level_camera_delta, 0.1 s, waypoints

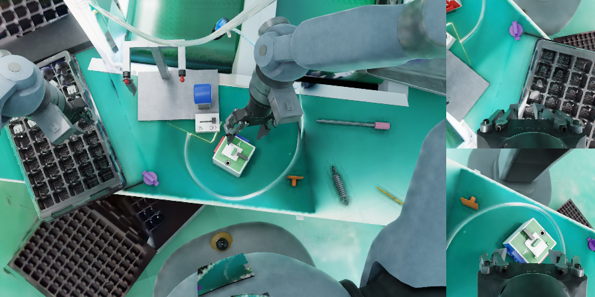R 46 1019 209, -20 93 -32, -94 -28 -22, 69. L -301 1019 238, 12 99 1, -77 10 -64, 25. Camera 1129, 0 98 18, 100 0 0

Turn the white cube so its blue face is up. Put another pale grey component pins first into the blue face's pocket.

R505503504490512498511 L457509509506506507499
